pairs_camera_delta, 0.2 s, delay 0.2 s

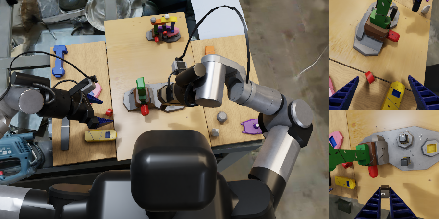R 3 -22 997, -41 11 90, 91 6 41, 15. L -200 6 1020, 70 9 71, 46 70 -54, 90. Camera 1063, 1 -33 -94

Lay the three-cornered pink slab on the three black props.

R: position x=+57 y=-49 z=+54 rotation rx=+15.9 ry=+16.0 rz=-6.9 grip=-15 | L: position x=-91 y=-52 z=+37 rotation rx=+1.2 ry=-21.4 rz=+5.5 grip=+14
